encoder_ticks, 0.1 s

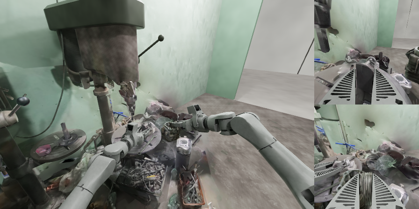R joints -22 -39 -20 -108 53 -56 -1, 700 -98 107, 73 47 -50, 51 -86 -6, 34. L joints 42 17 15 -98 -18 26 -2, 732 103 39, 92 -31 -25, -33 -95 0, 50. Base. Camera 29 25 546, 91 -1 -42, 0 -100 1
1792,1609,1824,823,2656,1408,2042,34,2521,2236,2218,931,1849,2343,2021,50,0,0,2048

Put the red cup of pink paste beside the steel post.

1792,1609,1824,823,2656,1408,2042,0,2531,2205,2228,914,1862,2354,2075,8,0,0,2048
